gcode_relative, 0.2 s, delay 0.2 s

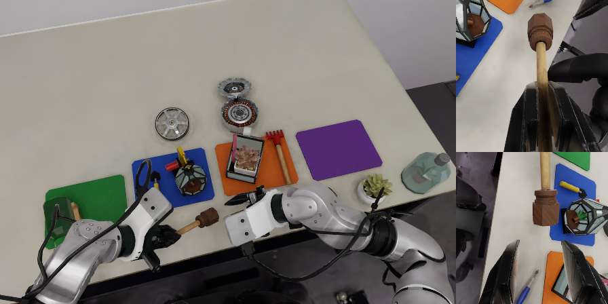R 259 10 103, 25 69 -68, 88 13 45, 42. L 241 124 116, 16 -62 -77, -85 -48 22, 9. Camera 68 60 712, 47 -10 -88, -20 -98 0

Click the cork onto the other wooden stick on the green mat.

T1 G91 G1 X0.6 Y-16.2 Z-7.5 A1.5 B3.0 C-3.6 S35.9
T2 G91 G1 X5.4 Y11.8 Z4.0 A-0.6 B-3.2 C7.3 S0.0
